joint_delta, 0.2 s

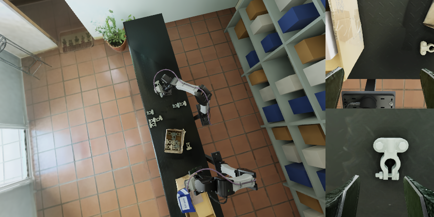R joints -50 110 79 -40 -27 -51, 304 -503 71, 54 8 -84, 11 -99 -2, 49. L joints -14 85 112 -86 -8 -11, 277 175 329, 52 1 -85, -1 -100 -1, 87. Camera 411 -145 1331, -4 -17 -98, -97 25 0

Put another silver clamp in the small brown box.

R497518509524494498501
